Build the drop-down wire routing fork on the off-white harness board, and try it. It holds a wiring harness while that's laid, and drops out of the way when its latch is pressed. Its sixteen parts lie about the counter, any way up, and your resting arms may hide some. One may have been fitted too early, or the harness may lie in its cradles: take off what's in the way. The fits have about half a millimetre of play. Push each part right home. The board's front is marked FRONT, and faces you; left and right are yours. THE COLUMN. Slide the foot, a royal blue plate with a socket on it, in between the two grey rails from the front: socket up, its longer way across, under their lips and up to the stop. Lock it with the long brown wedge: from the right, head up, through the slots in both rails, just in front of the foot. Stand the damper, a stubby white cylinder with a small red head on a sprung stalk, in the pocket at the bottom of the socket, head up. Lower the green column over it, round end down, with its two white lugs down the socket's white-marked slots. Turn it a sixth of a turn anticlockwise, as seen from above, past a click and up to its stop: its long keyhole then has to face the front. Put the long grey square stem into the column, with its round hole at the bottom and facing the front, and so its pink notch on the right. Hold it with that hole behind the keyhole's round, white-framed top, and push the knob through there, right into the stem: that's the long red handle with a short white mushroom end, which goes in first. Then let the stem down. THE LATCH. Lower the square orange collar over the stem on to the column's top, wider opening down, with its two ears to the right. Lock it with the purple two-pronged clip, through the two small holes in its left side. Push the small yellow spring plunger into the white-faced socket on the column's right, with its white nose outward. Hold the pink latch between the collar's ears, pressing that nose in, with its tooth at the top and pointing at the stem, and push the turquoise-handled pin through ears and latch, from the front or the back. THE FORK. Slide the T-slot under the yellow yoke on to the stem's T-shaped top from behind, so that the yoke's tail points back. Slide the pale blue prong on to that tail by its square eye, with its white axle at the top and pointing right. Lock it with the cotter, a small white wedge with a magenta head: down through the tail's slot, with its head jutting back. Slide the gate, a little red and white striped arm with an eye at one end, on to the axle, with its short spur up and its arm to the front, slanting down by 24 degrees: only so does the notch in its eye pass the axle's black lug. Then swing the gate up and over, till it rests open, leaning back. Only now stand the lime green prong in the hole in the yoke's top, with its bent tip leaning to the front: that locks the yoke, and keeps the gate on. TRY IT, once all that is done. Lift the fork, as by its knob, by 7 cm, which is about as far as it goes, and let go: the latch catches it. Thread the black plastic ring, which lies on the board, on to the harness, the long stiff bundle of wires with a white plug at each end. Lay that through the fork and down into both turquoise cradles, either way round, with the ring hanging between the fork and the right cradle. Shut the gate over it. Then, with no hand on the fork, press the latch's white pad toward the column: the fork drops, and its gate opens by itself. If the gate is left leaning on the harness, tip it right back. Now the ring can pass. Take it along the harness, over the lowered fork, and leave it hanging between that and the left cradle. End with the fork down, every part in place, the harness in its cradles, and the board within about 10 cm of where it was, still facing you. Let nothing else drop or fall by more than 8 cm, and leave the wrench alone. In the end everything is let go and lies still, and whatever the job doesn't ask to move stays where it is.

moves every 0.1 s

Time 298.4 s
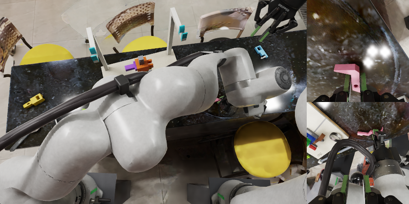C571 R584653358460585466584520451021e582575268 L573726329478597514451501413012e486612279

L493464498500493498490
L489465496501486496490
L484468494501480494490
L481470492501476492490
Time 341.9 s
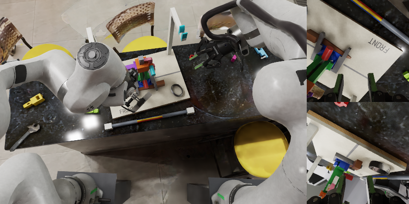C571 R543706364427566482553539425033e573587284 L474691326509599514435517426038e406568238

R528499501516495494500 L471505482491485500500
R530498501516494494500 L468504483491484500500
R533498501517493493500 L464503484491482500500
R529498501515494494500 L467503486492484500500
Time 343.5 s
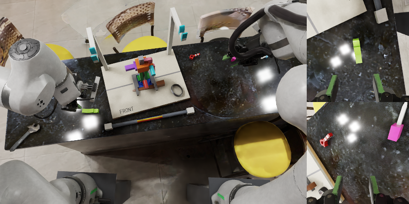C571 R581711369447584509579553470041e580581277 L429695319504600499490500400052e398572220

R526495503514495494506 L459497499496488501500
R527496504516495493500 L454498501496487502500
R529495505517495493500 L450499502496486502500
R529495505517495493500 L448501502496485502500
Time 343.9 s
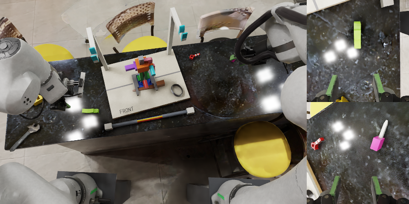C571 R590712370452586517585550483046e581580276 L417695320504600499504499400052e398572218

R529495505517495493500 L446502503496484502500
R520494504513496495500 L459503502496488502500
R520494504513496495500 L459504504496489503500
R522494505514496494500 L457506506496488503500
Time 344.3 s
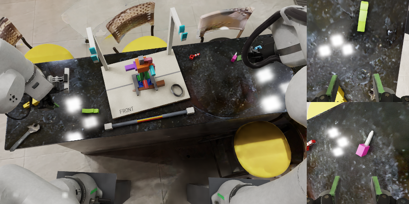C571 R598713371456586525588546494046e583580276 L405696320504600499517498402052e399572218

R525495505515495493500 L450508508497486503500
R519494504512497494500 L459507507497489503500
R520495504512496494500 L458509510498488503500
R521495505514496493500 L457512513499487502500
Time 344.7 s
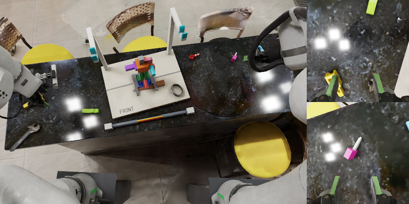C571 R605713372460586533591541504046e584580275 L394698322502600498529497404052e401570222

R524496506515495492500 L452514515499485502500
R518496505512496494500 L462512512499488502500
R520497505512496494500 L462514513499488502500
R522497507513495493500 L462517516499487501500
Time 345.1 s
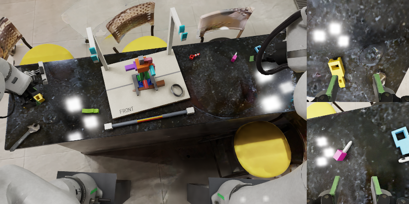C571 R612713373463584540593534514046e586580275 L383701324502600500543499410052e403569230

R526499508515494491500 L456520517500485501500
R520500507511496493500 L463516514499490503500
R521502507511496493500 L464522513498494504500
R522503509512495492500e513504503 L470525512498496503500
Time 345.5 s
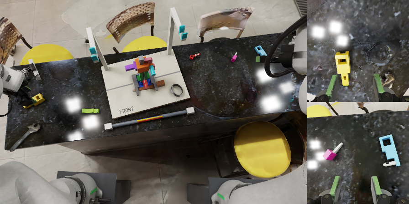C571 R619713373465581548594526523046e589580275 L376707327506600502554498416052e408568243

R517502509510497493500 L471523510498498504500
R519502510511497493500 L465526510498498508500
R514500511508498495500 L470519508497500508500
R519502514511496492500 L478513506497501506500
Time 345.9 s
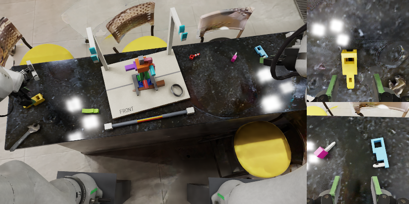C571 R624714373467578553594519529046e592581276 L370714329503600501558499419052e421569260

R522503517514494491500 L484507504498502505500
R523504517514494491500 L489501505500502502500
R520508518511496493500 L493498506
R514508519509497495500 L495498506
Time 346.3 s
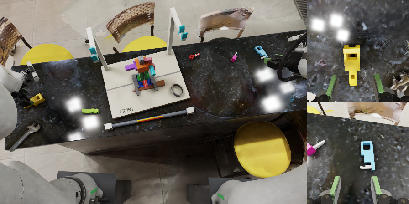C571 R630715375471575559593508536046e594583277 L367715329501600500558499418052e424571265

R509508521508497497500 L497498505
R506507521507497497500 L499500503
R506505520506498498500
R506504519506499498500
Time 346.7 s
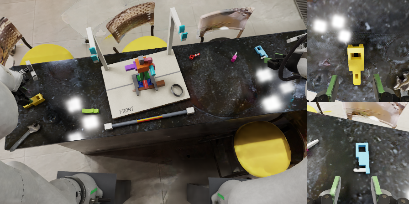C571 R631718378471573561592503539046e596586280 L367715330501600501557500418052e424571266

R506504518506499499500
R505504517506499499500
R504502515505499500500
R503500513504500500500
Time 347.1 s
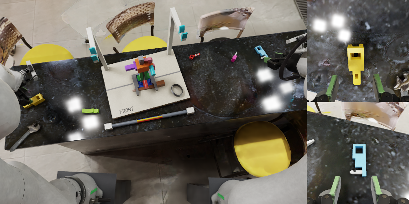C571 R633720379471572563591501541046e596587282 L366715330500600500557500417052e425571266

R502498512503500500500
R501497511503501500500
R501497511503501500500
R501498510503501500500
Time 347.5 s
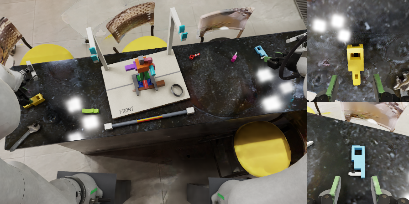C571 R633719380471572564591501541046e597588282 L367715330500600500557500418052e425571266

R501498508
R502500505
R502500503
hold
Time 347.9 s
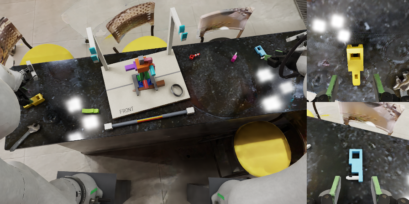C571 R633719382472571565592500540046e597588283 L367715330501600500557500418052e425571266

hold
hold
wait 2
R497507506 L500509500
R495512511 L500517500
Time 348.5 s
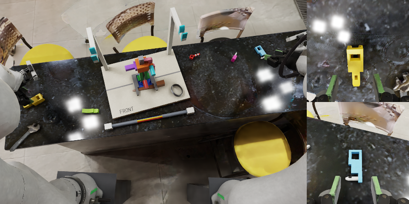C571 R633720383472570565592500540046e597589283 L367716330502600501557500418052e425572267

R494515513 L499520500
R496516513 L495522499498501503500
R497515512 L493521500498501504500
R499513511 L492520501499501505500
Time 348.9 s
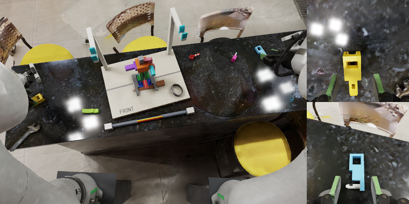C571 R631724386471570565591501540046e597592286 L369721330504600500557498418052e426574272

R499510510 L492518501500501505500
R500509508 L492515501500501504500
R499508508 L492514500500501504500
R499508507 L492513501500501504500
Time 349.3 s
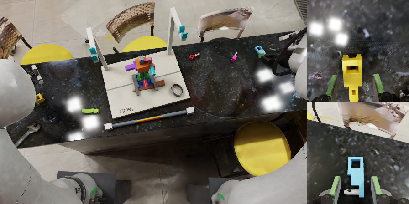C571 R630726389470569566591501540046e598594288 L368724330504600500557498418052e426576276

R499508507 L492513501500501504500
R500507505 L493510500500501504500
R500505503 L493507500500501504500
R501504501 L493505500500501504500
